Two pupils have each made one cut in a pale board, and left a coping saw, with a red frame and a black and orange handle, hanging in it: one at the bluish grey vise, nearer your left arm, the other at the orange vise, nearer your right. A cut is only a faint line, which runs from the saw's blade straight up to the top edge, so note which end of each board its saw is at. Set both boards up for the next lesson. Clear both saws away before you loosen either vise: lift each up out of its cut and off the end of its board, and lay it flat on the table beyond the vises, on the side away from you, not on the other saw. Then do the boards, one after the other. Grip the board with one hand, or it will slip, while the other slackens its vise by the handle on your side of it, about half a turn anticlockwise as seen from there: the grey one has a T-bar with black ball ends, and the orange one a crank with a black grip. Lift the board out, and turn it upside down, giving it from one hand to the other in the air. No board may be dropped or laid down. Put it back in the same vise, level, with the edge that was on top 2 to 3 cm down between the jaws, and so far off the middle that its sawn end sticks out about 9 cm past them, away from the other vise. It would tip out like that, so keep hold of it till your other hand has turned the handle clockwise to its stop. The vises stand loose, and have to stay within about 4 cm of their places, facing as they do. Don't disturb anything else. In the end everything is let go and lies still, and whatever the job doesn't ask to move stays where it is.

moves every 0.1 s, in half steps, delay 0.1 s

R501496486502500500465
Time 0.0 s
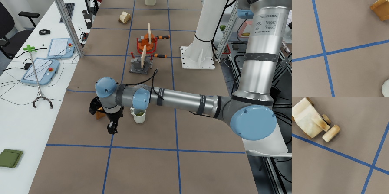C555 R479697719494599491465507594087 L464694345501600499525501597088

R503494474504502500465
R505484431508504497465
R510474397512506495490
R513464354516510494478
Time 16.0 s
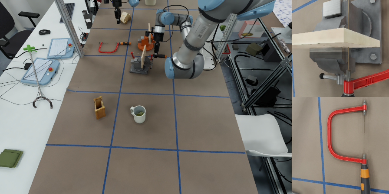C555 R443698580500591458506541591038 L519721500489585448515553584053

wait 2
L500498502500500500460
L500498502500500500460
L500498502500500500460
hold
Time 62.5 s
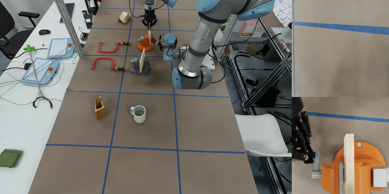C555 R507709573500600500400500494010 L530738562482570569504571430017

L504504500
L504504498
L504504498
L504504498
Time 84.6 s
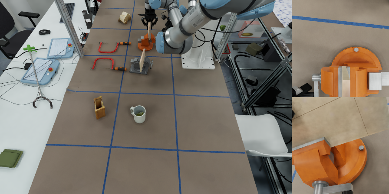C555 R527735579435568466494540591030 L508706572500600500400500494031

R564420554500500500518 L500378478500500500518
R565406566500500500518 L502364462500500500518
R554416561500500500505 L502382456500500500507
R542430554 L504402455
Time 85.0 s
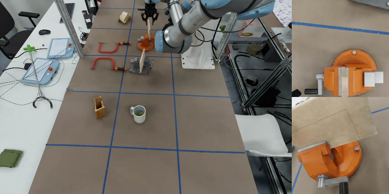C555 R533728583435568466494540591048 L508696570500600499400500494049

R526452536 L503436466
R516472522 L502462476
R507484513 L501480486
R505492508 L499490492
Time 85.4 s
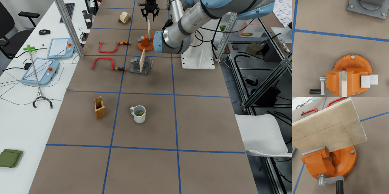C555 R538720589435568466494540591048 L508685566500600500400500494049

R502496504 L500496496
hold
hold
L498504502
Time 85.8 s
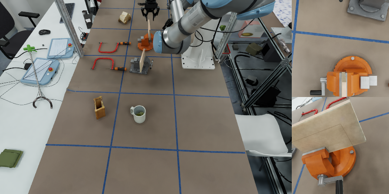C555 R539720590435568466494540591048 L508683565500600500400500494049

L498504502
L498504502
hold
hold
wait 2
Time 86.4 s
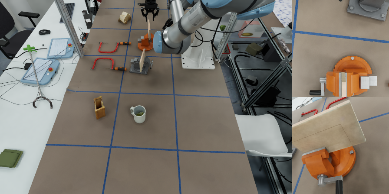C555 R539720590435568466494540591048 L508684565500600499400500494049

hold
hold
hold
hold
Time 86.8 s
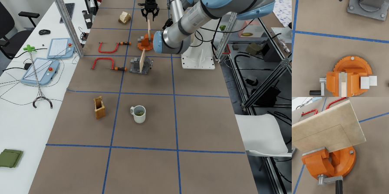C555 R539720590435568466494540591048 L508684565500600499400500494049

hold
hold
hold
hold
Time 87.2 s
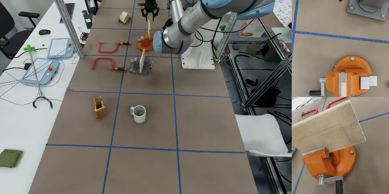C555 R539720590435568466494540591048 L508684565500600499400500494049

hold
hold
hold
hold
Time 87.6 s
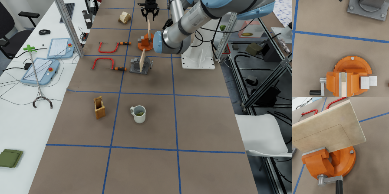C555 R539720590435568466494540591048 L508684565500600499400500494049

done
